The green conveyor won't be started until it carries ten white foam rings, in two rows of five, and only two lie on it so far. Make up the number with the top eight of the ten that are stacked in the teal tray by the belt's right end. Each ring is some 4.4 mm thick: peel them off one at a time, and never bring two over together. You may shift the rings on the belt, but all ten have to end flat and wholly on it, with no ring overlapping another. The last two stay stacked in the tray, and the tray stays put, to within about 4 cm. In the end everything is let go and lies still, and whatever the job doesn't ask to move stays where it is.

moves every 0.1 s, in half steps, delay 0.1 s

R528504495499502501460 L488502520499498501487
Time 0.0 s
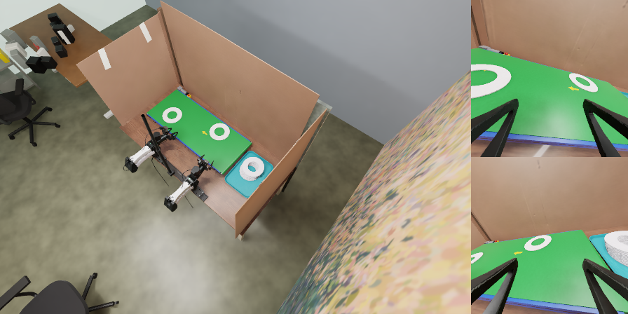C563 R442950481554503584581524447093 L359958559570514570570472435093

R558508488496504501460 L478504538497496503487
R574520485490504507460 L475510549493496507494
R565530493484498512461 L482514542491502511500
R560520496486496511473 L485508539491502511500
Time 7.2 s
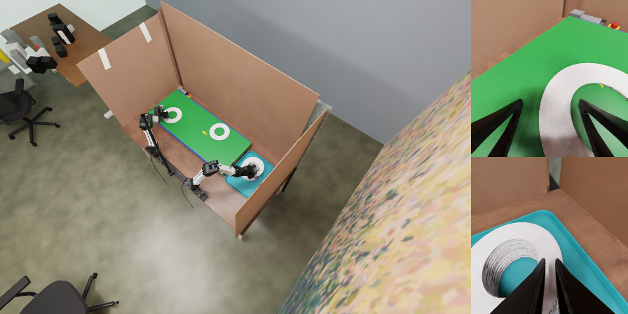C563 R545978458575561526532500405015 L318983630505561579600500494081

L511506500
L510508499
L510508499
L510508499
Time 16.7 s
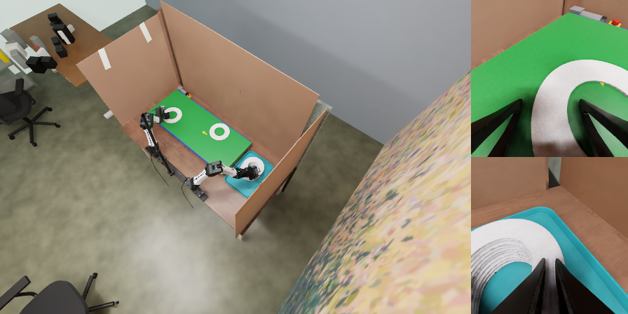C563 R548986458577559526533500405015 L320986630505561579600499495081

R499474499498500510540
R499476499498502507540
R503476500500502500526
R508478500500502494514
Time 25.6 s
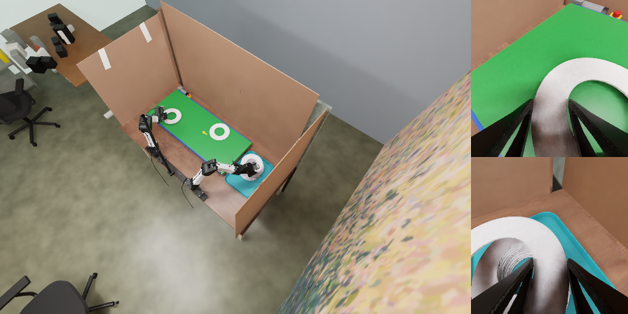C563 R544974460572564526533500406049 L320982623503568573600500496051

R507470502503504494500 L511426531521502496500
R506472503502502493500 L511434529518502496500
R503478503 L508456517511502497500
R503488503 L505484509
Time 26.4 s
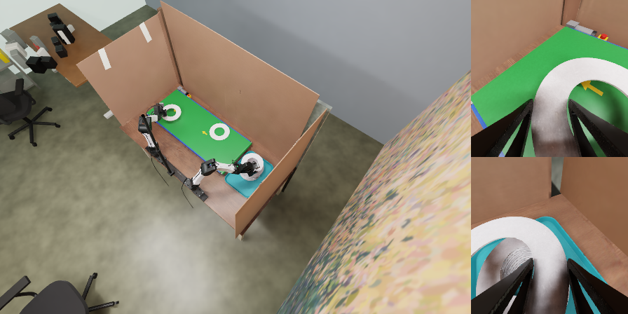C563 R545971461574562525532500405049 L320972628504561579600500495051

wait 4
R476504518 L503504494
R453504534499496501500 L504504490
R427508548498490504500 L506506486
R417516552500486506500 L505506482499502499500
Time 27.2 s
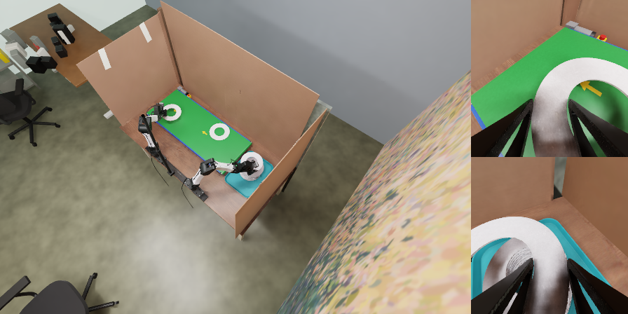C563 R542969464575560526533499406049 L321972628504561579600499495051

R417522546500486506500 L505508476
R417526546498484507500 L505510473
R416528548498482507500 L506514469497504500500
R414524549498480507500 L505518468494504500500
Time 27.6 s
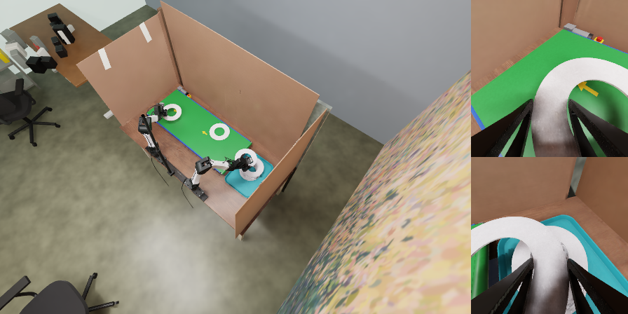C563 R531968473573560532541499409049 L322971627505560580600499495051

R414524549498478507500 L505518468494504500500
R414526549498476507500 L506518466494504500500
R413526551497474506500 L508520465494504500500
R410528553498472507500 L508522465493504501500
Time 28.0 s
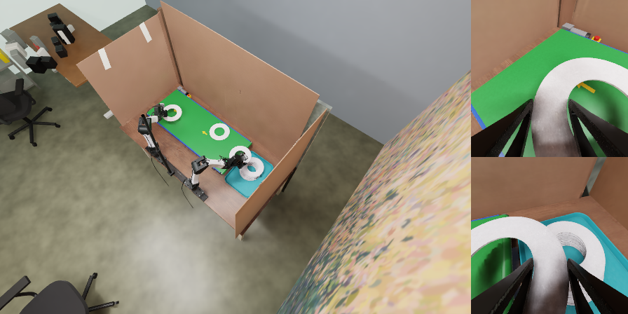C563 R519968481570560539549499413049 L323971625506560580600499493051

R410526553498470507500 L508522465493506501500
R410526553498470507500 L506522466494506500500
R411528552497470506500 L506522463493506501500
R408528552497470506500 L506522463493506501500
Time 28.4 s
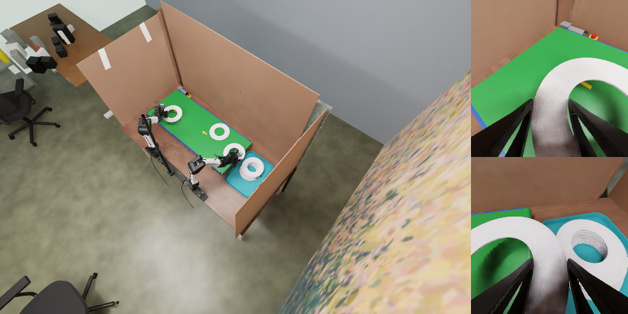C563 R508968490564560548560499420049 L324971623507561579600498492051

R410530550497470506500 L508520465496506501500
R408528549496468507500 L506524463493506501500
R408530549496468507500 L505526465493506501500
R407528548496468507500 L506524466494506503500
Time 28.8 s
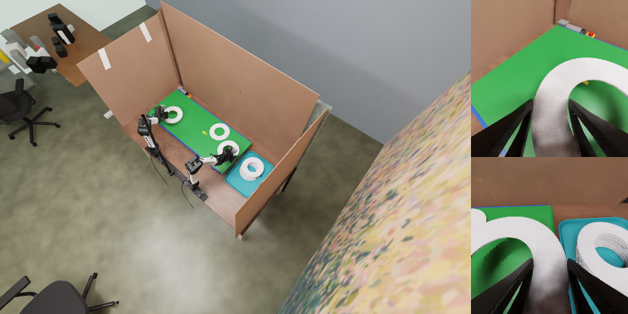C563 R496968500557559557571499430049 L325972621509561579600498490051

R406532546496470507500 L506524466494506503500
R407532545496470507500 L506524466494506503500
R409532543496470507500 L506522466494506503500
R410530542496470507500 L506522466494506503500
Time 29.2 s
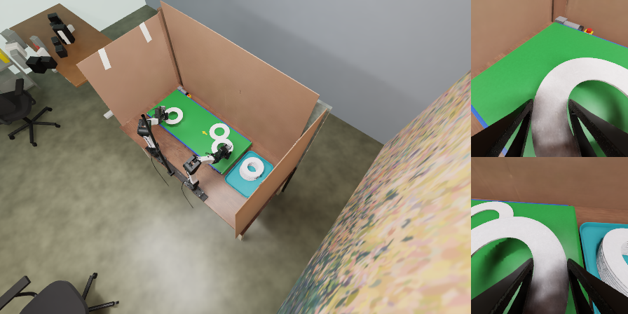C563 R484968509549559564580498441049 L327973619510562578599498489051

R410530542496470507500 L506522466496508501500
R409530543496470507500 L505524468494508503500
R410530542496472507500 L505526468494508503500
R409530541494472506500 L506526466494506503500
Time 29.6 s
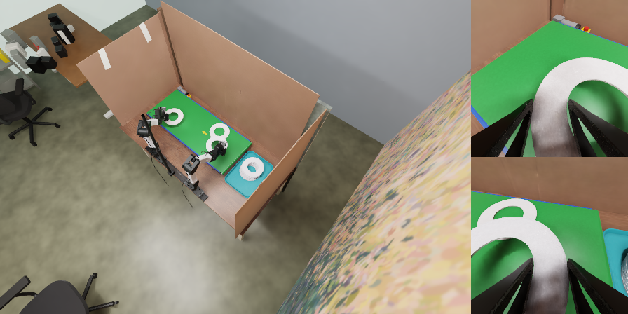C563 R474968517540559570587499451049 L328973617512562578599497488051

R410532539494472506500 L506526466494506503500
R413532539494474506500 L505526468494506503500
R416534539494476506500 L503526469496506501500
R419536539491476505500 L505526468496506501500
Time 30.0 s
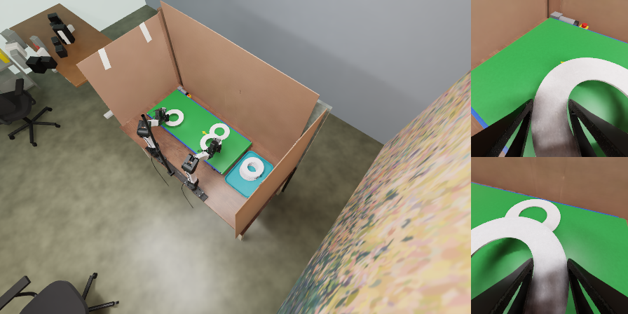C563 R459968527529559576594498465049 L329975615513562577599497486051

R421538542491478505500 L505528468494508503500
R426540544491480505500 L506528469494508503500
R425542547491482505500 L505530470494506503500
R430540548491484505500 L505530470494506503500
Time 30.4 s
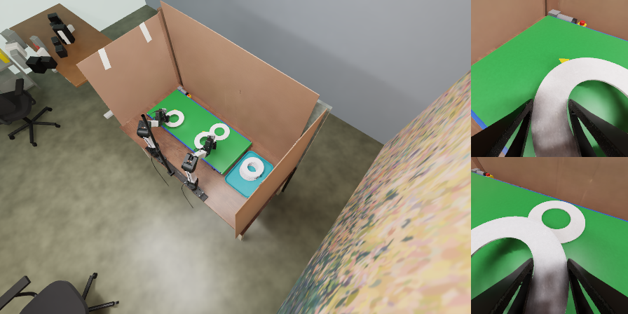C563 R446968535518559579598499478049 L330976613514563577599497484051

R433542548493492504500 L502534470494506503500
R440544544493498504500 L501534472494506503500
R460546527490502504500 L501534472493506504500
R476556518490506504500 L501534475491504503500
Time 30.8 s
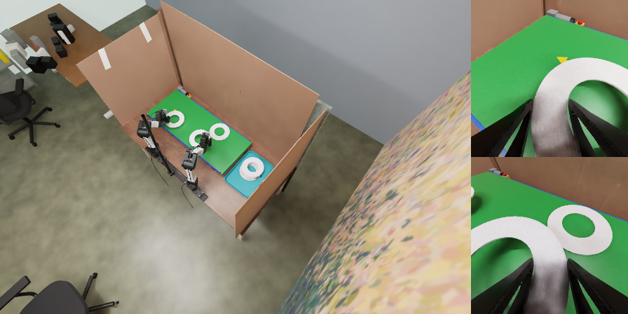C563 R434970543512558580599499486049 L330977612516562577598496483051

R483560514491506503500 L499536476493504504500
R481566512490504504500 L499538476491504503500
R483566508489504503500 L499542473490504504500
R491554503489504503500 L499542473490504504500
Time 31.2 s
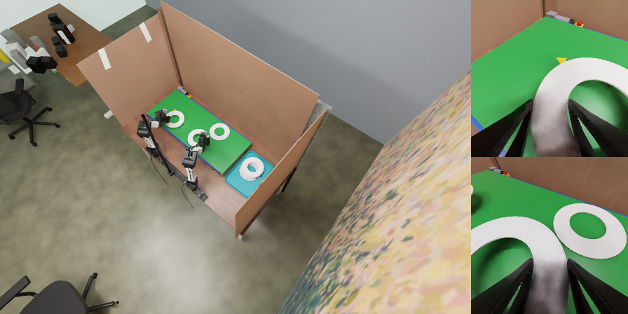C563 R430973547512558580599500485049 L330977612516561578598496483051

R496550498490504501500 L498546474490504504500
R500550497491502503500 L498548474489504503500
R499556496491502503500 L496550473487504504500
R497558491489502503500 L496546473487504504500
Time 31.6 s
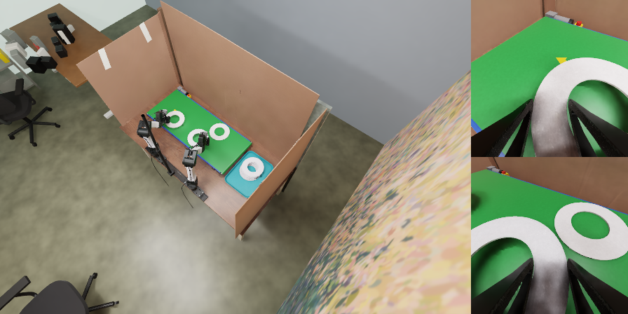C563 R430975548513558581599499484049 L331978612516560578598496482051

R496560487487500504500 L496548473490502504500
R497562486487500504500 L495552474490502504500
R495564486486500503500 L495556472487502504500
R495562483486500503500 L495552472487502504500
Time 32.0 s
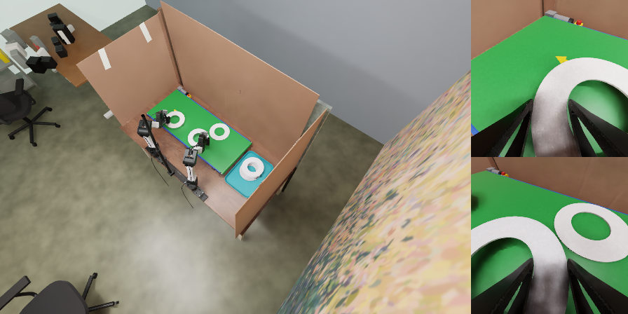C563 R430976549514557581599499484049 L331979612517560578598496482051

R495558483486500503500 L496544473490502504500
R495556483486500503500 L495540474490502504500
R495558480486500503500 L496540473489502505500
R495558480486500503500 L496540473489502505500
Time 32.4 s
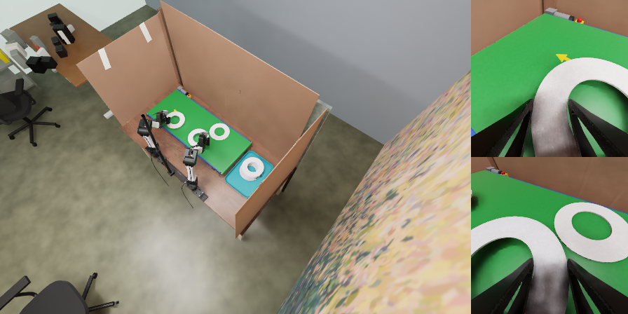C563 R430977549514557581599499484049 L331980612517560578598496482051

R496550482487500504500 L496540473489502505500
R496532487491500503500 L493532479490502504500
R497514494 L496518487
R499506496 L497506494
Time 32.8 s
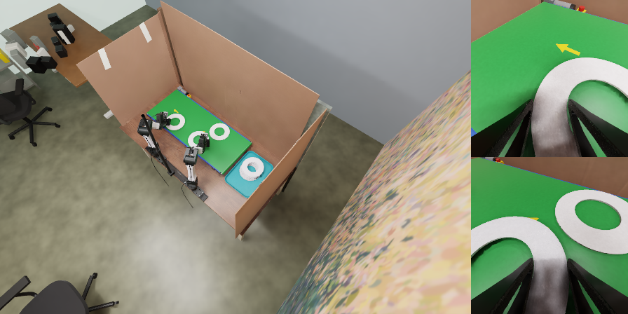C563 R430982547513561578599500484049 L331985609516564575598497481051

R500504497 L497504497
R500504497 L497504497
R500504497
hold
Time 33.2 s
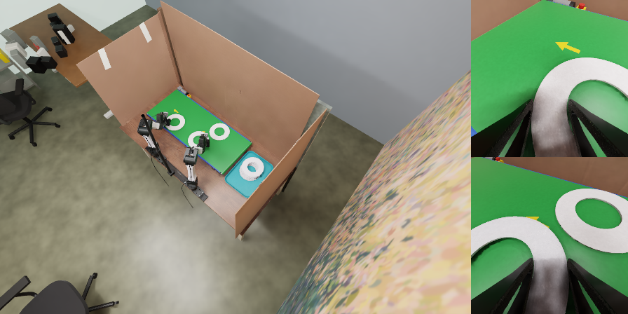C563 R430983547513561578599500484049 L331985609516564575598497481051

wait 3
R500478500500500500532 L501478501500500500530
R500456500500500500532 L500456500500500500530
R501424507504500499516 L501426507504500499516
R504396516510500499500 L501402521511498497500
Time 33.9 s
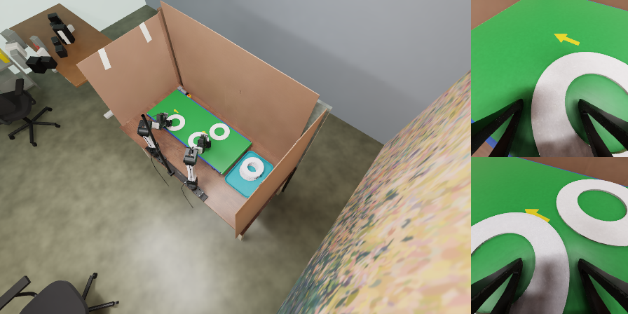C563 R429985544512566574599500484080 L330986605516570570598497480079

R530396508517502498500 L518404524518500496500
R552404497523504495500 L531420518521502496500
R568426479517508495500 L540448504514504497500
R574450462511510495500 L543460495511506497500
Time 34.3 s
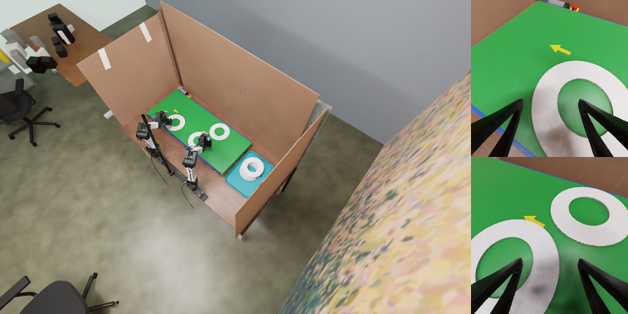C563 R433977542514566574598500481080 L333978605519568571597497477080

R569462456510510496500 L540466492510506499500
R566466453509510497500 L538470488510506499500
R566464456510512496500 L537476484507506499500
R567462458511512495500 L536482480506508497500
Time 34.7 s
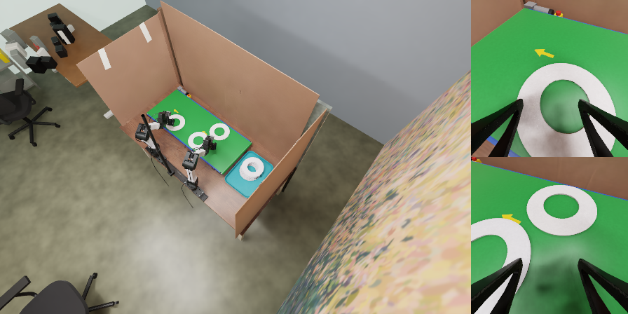C563 R445976534521566572596500471080 L341976603525566571595497469080

R567462458511514495500 L536482480506508497500
R569462456510514493500 L536484480506510497500
R567462458510514493500 L539482480506512497500
R569462456510514493500 L539482480507512499500
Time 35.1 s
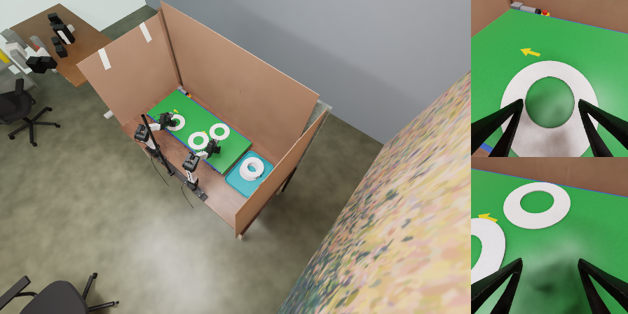C563 R455977526528566570593501462080 L347976599530566569593497463080

R569464456510516493500 L540482478507514499500
R569464456510516493500 L542482477507514499500
R570464458510516493500 L541482480507516499500
R570462458509518492500 L543482478507516496500
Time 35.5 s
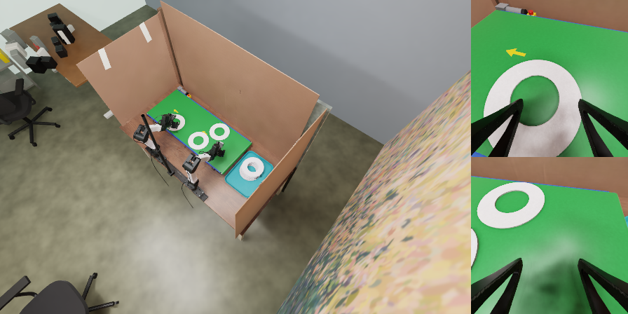C563 R467977517537566565587501450080 L355975595536566566589497454080

R569464456509518492500 L543482478507518496500
R572464456509518492500 L544482477507520496500
R573464455507520490500 L549478478509520497500
R574464456507520490500 L549478478509520497500
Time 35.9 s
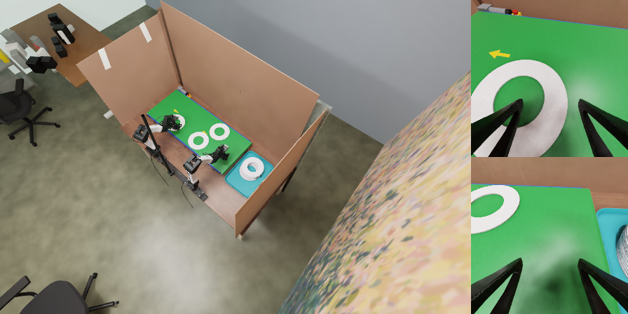C563 R478977508545566560580501439080 L361976590542566562584497446080

R576466458507520490500 L549478478509520495500
R581466458507520490500 L549478478509520495500
R584468458507520490500 L549480478507520496500
R587468461506522492500 L550484477507522496500
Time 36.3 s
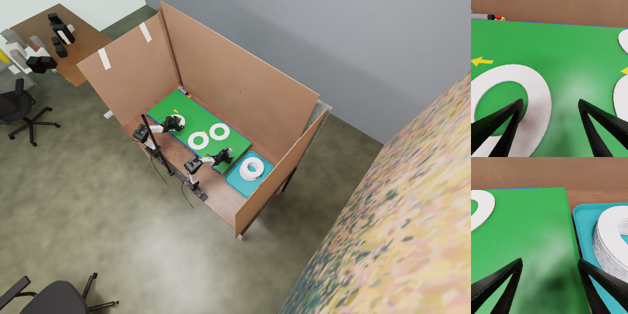C563 R488976499553565555572501430080 L368975586549565558578497437080

R589468459504522490500 L550484480507520496500
R590466461504522490500 L551486478506520497500
R589472457504522490500 L551488478503520497500
R589472454504524490500 L551482481504520496500
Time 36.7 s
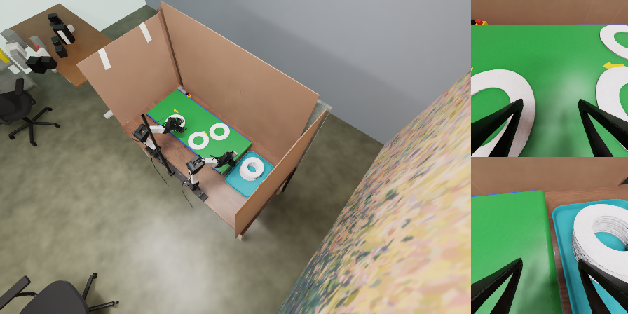C563 R499976492559565549563501423080 L375976581555564553570497429080

R589474451503524492500 L554478484506520494500
R593470452504524490500 L560472487509520492500
R594470451504524490500 L562468490509520492500
R592474448503524492500 L562466490509518492500
